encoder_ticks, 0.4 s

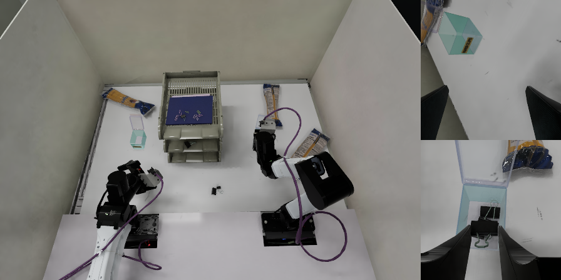R joints 23 87 23 37 29 10, 355 -238 70, 91 -15 -40, -14 -99 5, 29. L joints -6 0 5 -32 8 62, 208 294 89, 86 -22 -46, -51 -42 -75, 85. Camera -169 -6 968, 50 0 -86, -2 -100 -1
2309,3043,2311,2469,2383,2165,29,1985,2053,2108,1688,2141,2759,85

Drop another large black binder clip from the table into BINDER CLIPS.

2298,3049,2342,2495,2400,2171,0,1985,2053,2108,1688,2141,2759,85
